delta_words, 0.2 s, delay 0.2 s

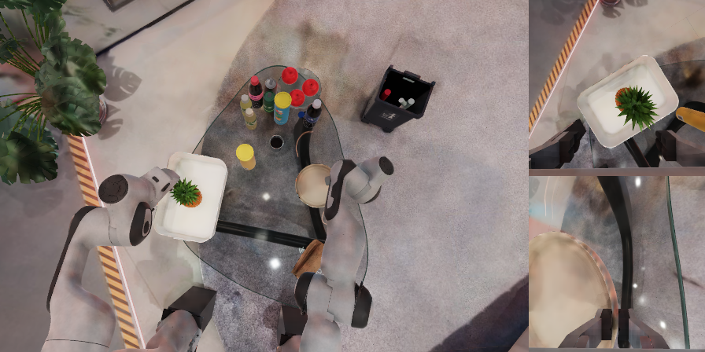R 308 1205 174, -34 94 -5, 93 34 15, 6. L -361 915 76, 0 100 0, 66 0 75, 78. Camera 1234, -2 99 16, 100 2 0

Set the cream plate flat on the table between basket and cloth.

R left 35 up 28 near 23 ccw 6 close 6
